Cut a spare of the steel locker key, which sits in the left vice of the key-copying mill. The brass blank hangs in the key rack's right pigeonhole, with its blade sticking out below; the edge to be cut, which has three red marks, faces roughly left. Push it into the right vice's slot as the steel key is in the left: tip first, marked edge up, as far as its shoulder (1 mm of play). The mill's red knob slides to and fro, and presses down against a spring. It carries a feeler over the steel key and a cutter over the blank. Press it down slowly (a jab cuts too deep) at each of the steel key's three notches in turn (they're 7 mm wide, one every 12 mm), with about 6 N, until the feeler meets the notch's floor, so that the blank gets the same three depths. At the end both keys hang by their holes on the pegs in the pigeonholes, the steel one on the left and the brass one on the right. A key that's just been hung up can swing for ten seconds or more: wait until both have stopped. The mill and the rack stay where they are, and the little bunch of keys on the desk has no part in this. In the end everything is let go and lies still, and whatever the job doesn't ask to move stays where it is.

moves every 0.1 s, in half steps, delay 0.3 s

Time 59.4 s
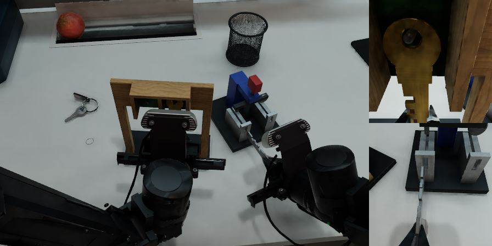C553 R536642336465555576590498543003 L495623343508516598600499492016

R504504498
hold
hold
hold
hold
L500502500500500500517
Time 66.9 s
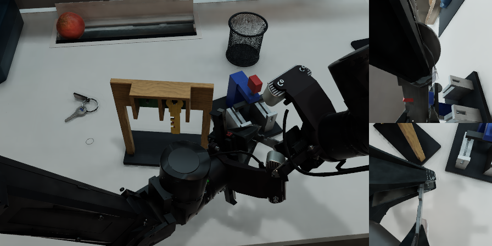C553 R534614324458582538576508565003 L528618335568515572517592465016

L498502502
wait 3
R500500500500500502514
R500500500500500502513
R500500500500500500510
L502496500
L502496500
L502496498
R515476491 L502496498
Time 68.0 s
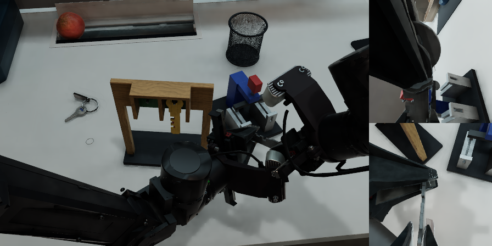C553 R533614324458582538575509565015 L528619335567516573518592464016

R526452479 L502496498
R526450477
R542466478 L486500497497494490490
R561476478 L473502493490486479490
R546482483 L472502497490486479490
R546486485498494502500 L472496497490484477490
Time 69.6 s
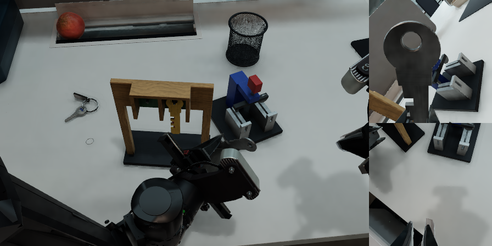C553 R554603319458582538576508565015 L512620332549506587561569461016

L452502501485476466490
L451502503484476464490
L453504503484476464490
L451506505483476466490
L451512507483476468490
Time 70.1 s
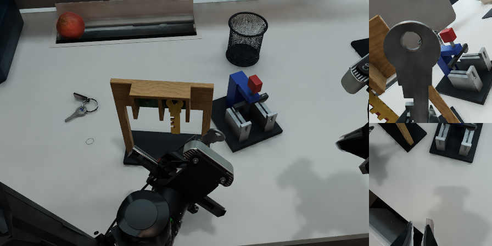C553 R553602319457582538575509565015 L502620332534505594582546467016

L451512507483476468490
L449512509483476468490
L449512509483476470490
L465512505488484481490
L470512503487486485490
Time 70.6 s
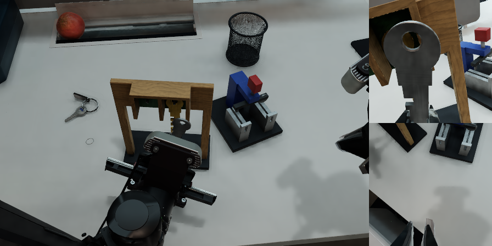C553 R553602319457582538575509565015 L492620333520509598596519479016

L470512503487486485490
L467510505490484483490
L476512502491488489490
L485508507494494495490
L491508511
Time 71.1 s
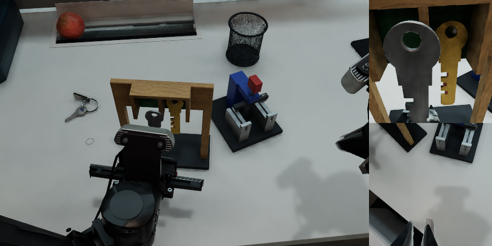C553 R553602319457582538575509565015 L486621335511514598599502489016

L497508514
L501508514
L501508514
L499504510
L500504504
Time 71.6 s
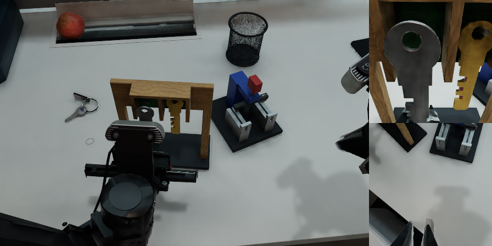C553 R553602319457582538575509565015 L484622337508516598600499492016

hold
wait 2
L500504502502498502490
L502504504
L501500506
L499498506
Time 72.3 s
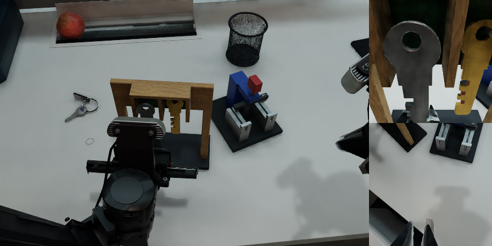C553 R553602319457582538575509565015 L484622338509516598600499492016

L499500508
L499502508
L501502508
L501500510
L501500512
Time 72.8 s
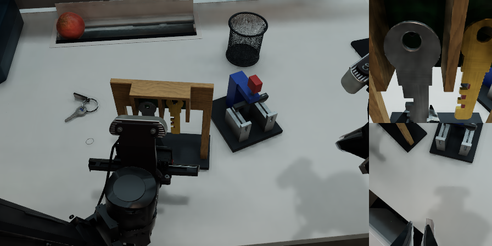C553 R553602319457582538575509565015 L484622340507515599600499493016

L501502514
L501506512
L501504510
L501504506
L502504504
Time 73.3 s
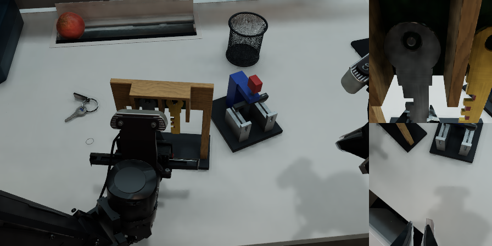C553 R553602319457582538575509565015 L485623343507515599600499493016

hold
hold
hold
hold
L500502500500500500517
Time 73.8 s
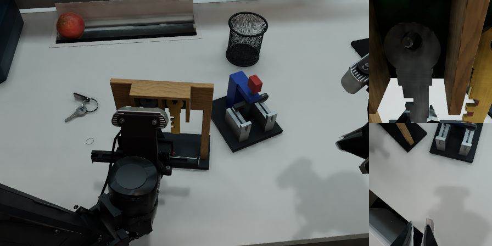C553 R553602319457582538575509565015 L485623344507515599600499493016

L500502500500500500517
L500502500500500500514
hold
hold
hold
hold
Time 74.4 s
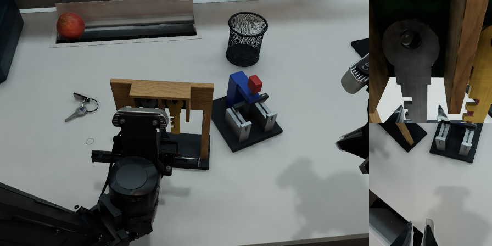C553 R553602319457582538575509565015 L485623344508515599600499493031

L497494486
L497488472
L495486453
L493490449
L492496463
L493496471
L493498471
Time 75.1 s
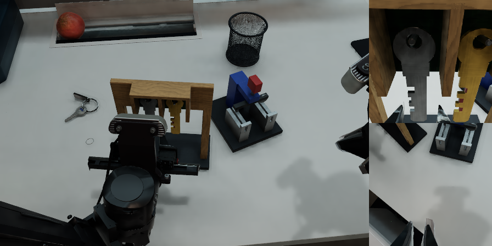C553 R553602319457582538575509565015 L485620337509514599600499491031

L493498471
L492500477
L494500481
L494502481
L494502481
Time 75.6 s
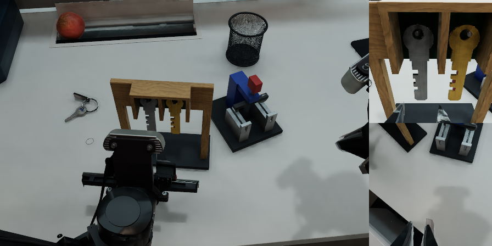C553 R553602319457582538575509565015 L484619331509514599600499491031

L494502483
L495500485
L495502491
L494502495
L494502497
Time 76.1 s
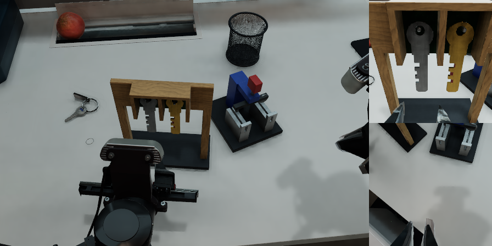C553 R553602319457582538575509565015 L484619327508514599600499492031

L496502498
L496502498
L496502498
L496502500
hold
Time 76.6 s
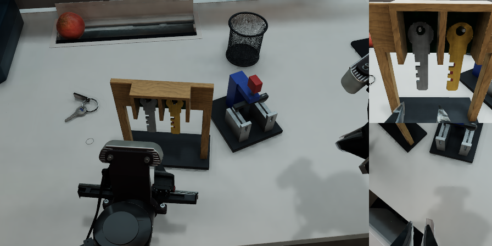C553 R553602319457582538575509565015 L484619327508514599600499492031

hold
hold
hold
hold
hold
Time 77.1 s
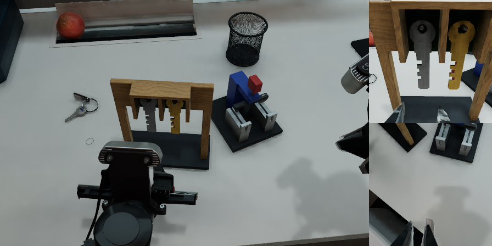C553 R553602319457582538575509565015 L483619327508515599600499492031

hold
hold
hold
hold
hold
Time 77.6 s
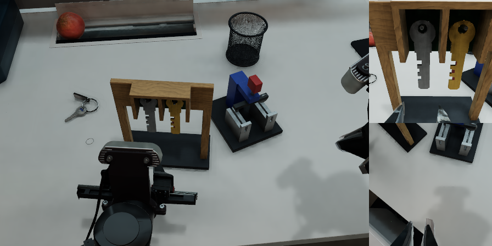C553 R553602319457582538575509565015 L483619327508515599600499492031

hold
hold
hold
hold
hold
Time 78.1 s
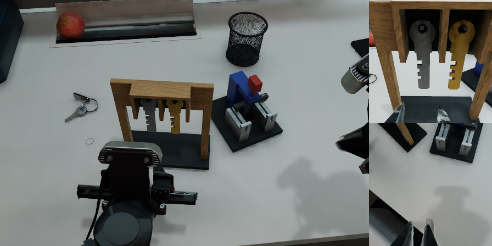C553 R553602319457582538575509565015 L483619327508515599600499492031

done
